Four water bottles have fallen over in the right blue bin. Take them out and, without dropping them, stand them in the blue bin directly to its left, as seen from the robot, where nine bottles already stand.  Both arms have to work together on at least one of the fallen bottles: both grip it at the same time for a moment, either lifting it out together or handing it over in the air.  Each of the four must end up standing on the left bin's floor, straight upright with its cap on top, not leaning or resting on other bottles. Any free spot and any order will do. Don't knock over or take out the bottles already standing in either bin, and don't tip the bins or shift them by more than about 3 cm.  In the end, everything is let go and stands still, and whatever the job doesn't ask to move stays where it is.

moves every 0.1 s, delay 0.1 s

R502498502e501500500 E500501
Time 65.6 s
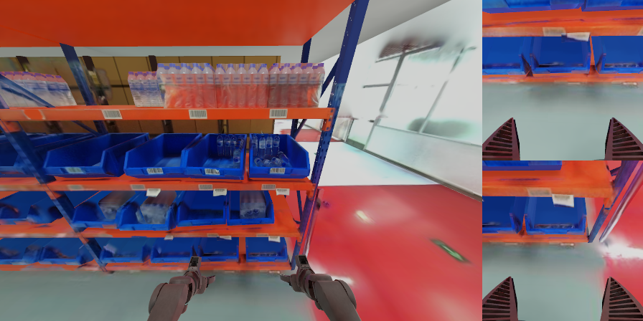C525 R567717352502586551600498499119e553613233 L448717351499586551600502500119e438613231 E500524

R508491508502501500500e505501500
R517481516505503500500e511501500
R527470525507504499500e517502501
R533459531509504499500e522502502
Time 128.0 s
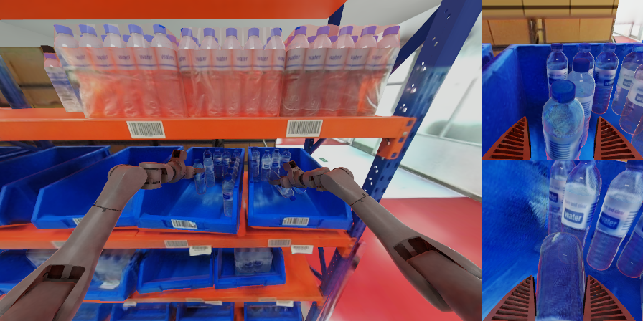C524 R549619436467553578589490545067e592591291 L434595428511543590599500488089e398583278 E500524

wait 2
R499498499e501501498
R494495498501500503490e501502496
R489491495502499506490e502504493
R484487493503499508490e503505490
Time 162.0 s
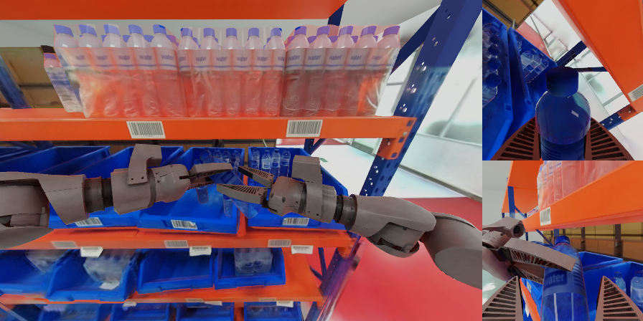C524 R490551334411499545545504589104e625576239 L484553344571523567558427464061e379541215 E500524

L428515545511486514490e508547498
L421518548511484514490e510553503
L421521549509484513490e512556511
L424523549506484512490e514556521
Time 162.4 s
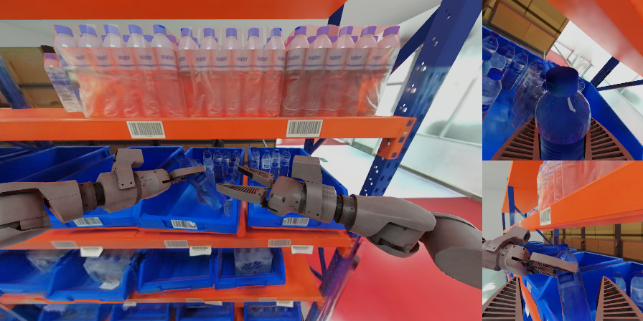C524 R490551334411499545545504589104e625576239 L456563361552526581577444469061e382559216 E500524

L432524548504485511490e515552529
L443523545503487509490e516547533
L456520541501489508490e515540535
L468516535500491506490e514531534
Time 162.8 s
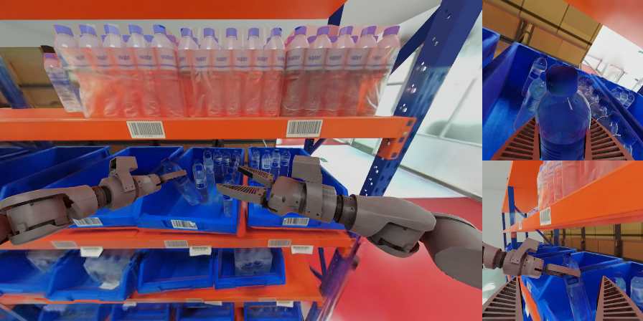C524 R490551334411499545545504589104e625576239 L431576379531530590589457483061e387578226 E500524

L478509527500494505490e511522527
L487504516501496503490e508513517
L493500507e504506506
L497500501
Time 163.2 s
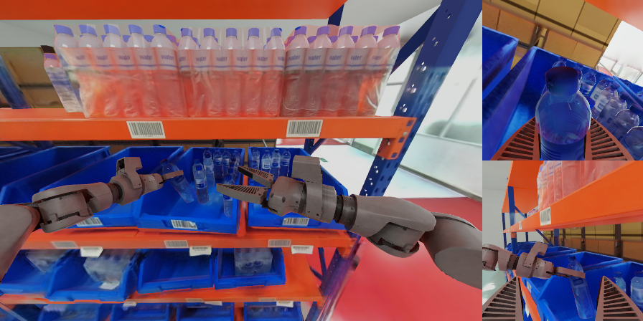C524 R490551334411499545545504589104e625576239 L424581388523532592592462490061e391586235 E500524

hold
L498500500
L498500500
L498500500
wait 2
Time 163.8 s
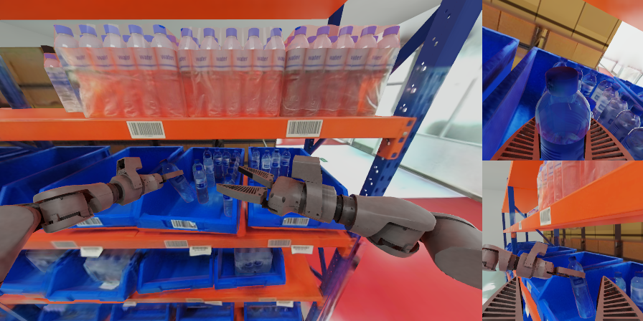C524 R490551334411499545545504589104e625576239 L423580389523531592592463490061e391586236 E500524

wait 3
L500505502499500504490
L500511505499499507490
L501512505499499509490
L501510506499499508490
L500507505500499507490
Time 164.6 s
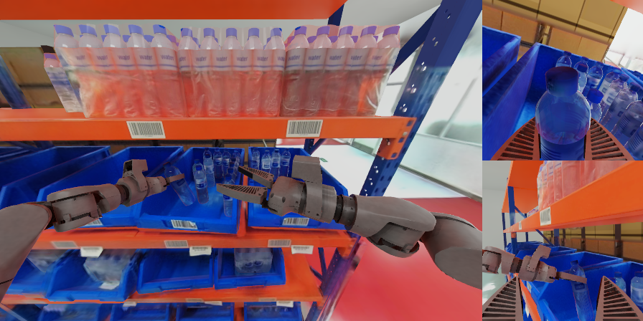C524 R490551334411499545545504589104e625576239 L424586390519536592595471492061e390585237 E500524

L499507506500499507490
L500508506500499507490
L500509507500499508490
L499508507500499509490
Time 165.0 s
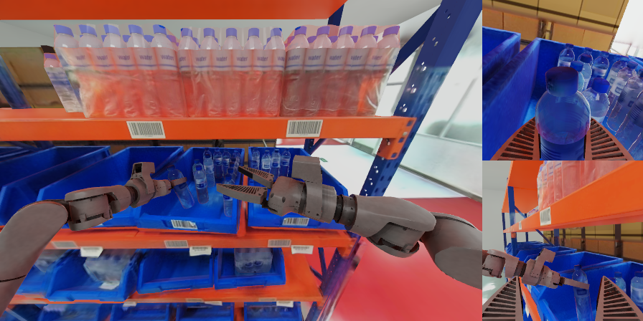C524 R490551334411499545545504589104e625576239 L424591392514539591598482493061e389584240 E500524

L499506506500499507490
L499505506501499507490
L499507507501499508490
L500509507500499508490
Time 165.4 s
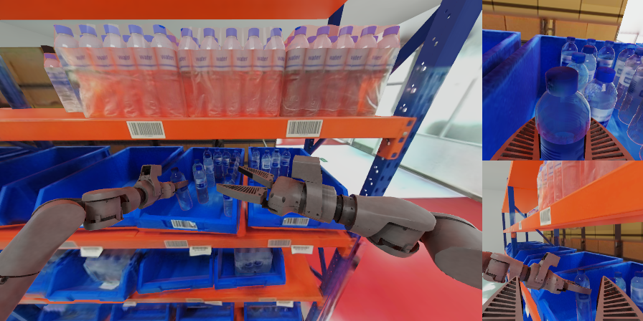C524 R490551334411499545545504589104e625576239 L424596394509541591600493494061e388582242 E500524

L499508507500498508490
L498504507500498507490
L498504504501499503490
L497506502
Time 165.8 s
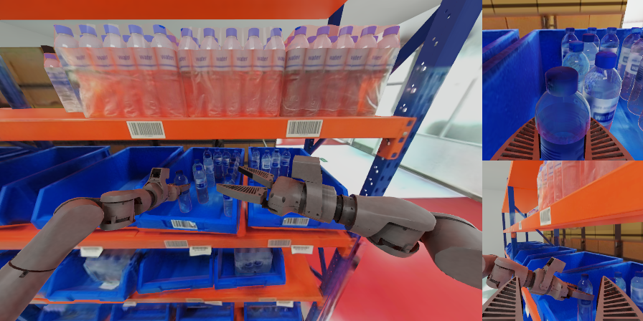C524 R490551334411499545545504589104e625576239 L425600396504543590600502495061e388581246 E500524

L498506500500500500530
L499503500500500500530
L499499500500500500526
L499500500500500500505
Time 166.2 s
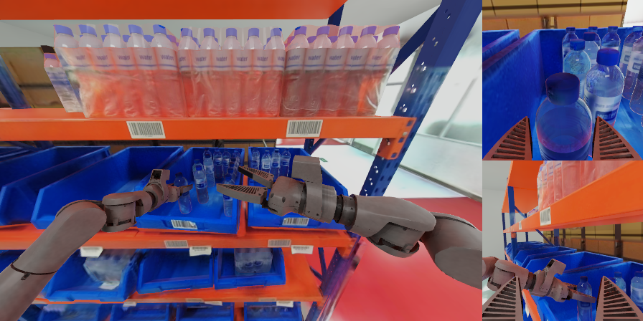C524 R490551334411499545545504589104e625576239 L424602397503542591600503495086e387581245 E500524

hold
hold
hold
L499496495
L499492491
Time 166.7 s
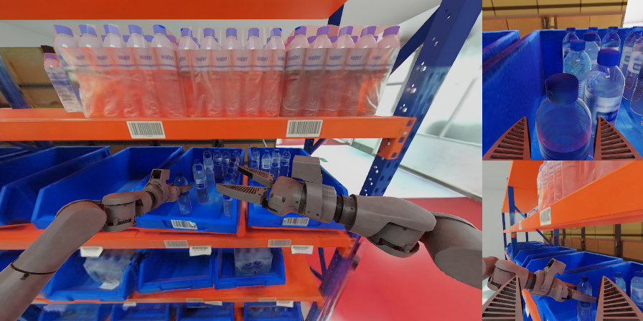C524 R490551334411499545545504589104e625576239 L424601397503542591600503495089e387581245 E500524

L501492488
L501493487
L501493487
L501493487
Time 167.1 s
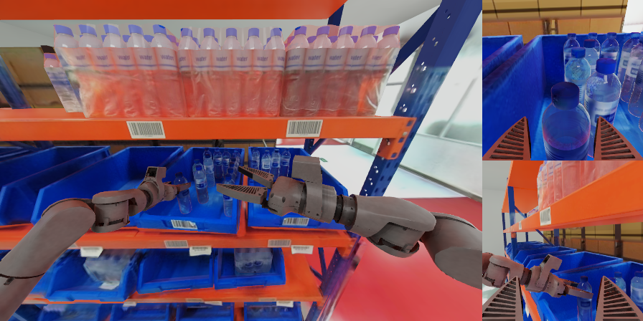C524 R490551334411499545545504589104e625576239 L423596393503541591600503495089e387581243 E500524

L501493487
L501495489
L501495489
L501493488
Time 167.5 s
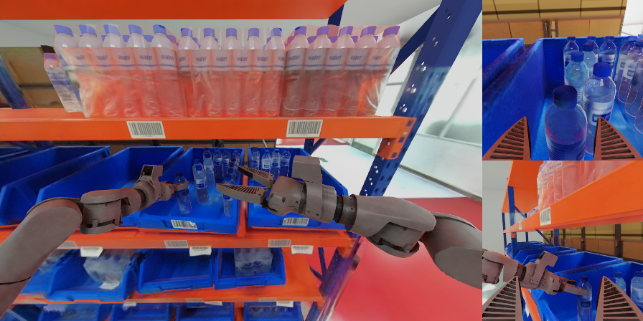C524 R490551334411499545545504589104e625576239 L423593389503541591600503495089e387580240 E500524

L501492487e495491491
L501493487e494489491
L500492488
L501491488
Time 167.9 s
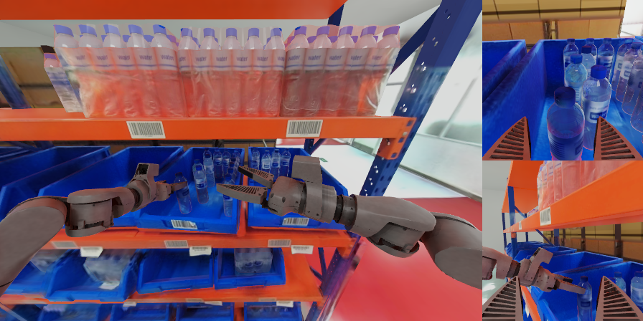C524 R490551334411499545545504589104e625576239 L423589385503542591600503495089e386578237 E500524

L501491488
L501495489e495490492
L501499494e495490494
L501501497
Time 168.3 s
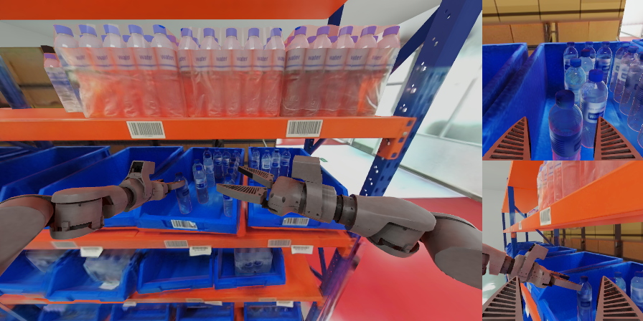C524 R490551334411499545545504589104e625576239 L423586381503542591600503495089e385576235 E500524

hold
hold
hold
hold
hold
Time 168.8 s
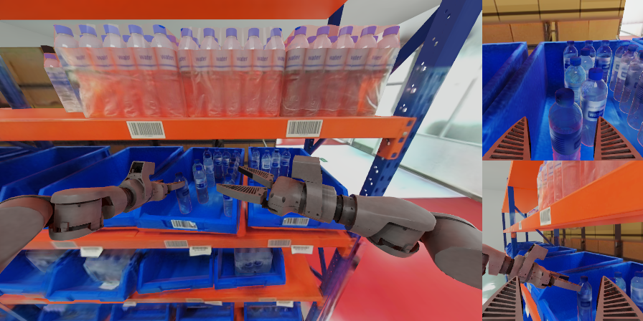C524 R490551334411499545545504589104e625576239 L423586381503542591600503495089e384575234 E500524

hold
hold
hold
hold
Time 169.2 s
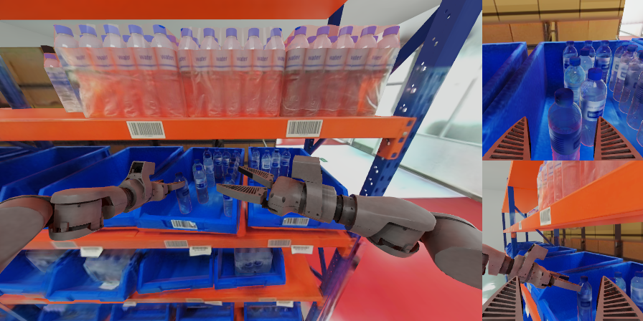C524 R490551334411499545545504589104e625576239 L423586381503542591600503495089e384575234 E500524

hold
hold
hold
hold
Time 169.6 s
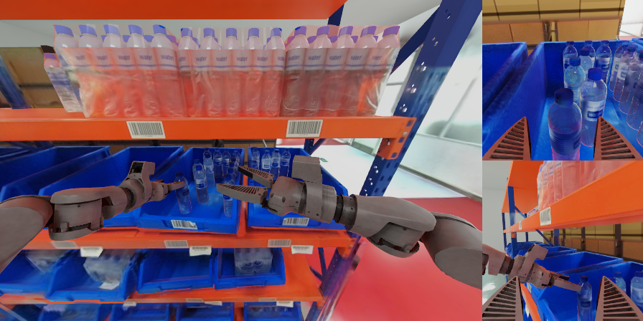C524 R490551334411499545545504589104e625576239 L423586381503542591600503495089e384575234 E500524

hold
hold
hold
hold
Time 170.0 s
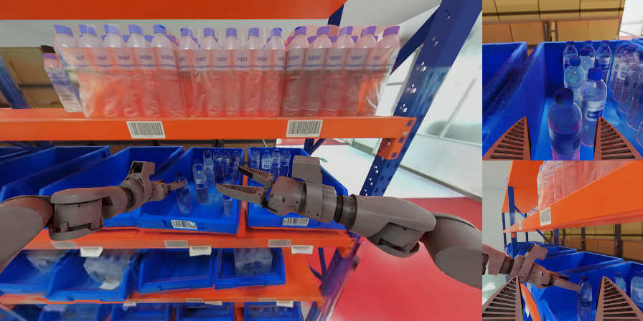C524 R490551334411499545545504589104e625576239 L423586381503542591600503495089e384575234 E500524

done
